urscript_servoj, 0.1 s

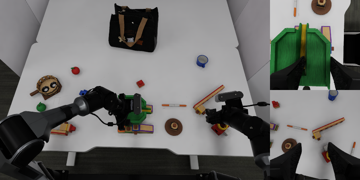R joints -17 58 -34 22 39 -41, 254 -312 178, 56 13 -82, 23 -97 0, 59. L joints -44 99 -63 -17 42 57, 242 22 102, 2 -34 -94, -100 -3 -2, 55. Camera -3 -9 848, 44 1 -90, 3 -100 0
servoj([-0.2984, 1.0209, -0.5936, 0.3878, 0.6752, -0.7158]) # right
rq_move(105) # right
servoj([-0.7633, 1.7206, -1.0927, -0.2922, 0.7290, 0.9907]) # left
rq_move(117) # left

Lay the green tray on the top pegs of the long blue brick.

servoj([-0.3023, 1.0162, -0.5908, 0.3956, 0.6719, -0.7258]) # right
rq_move(221) # left
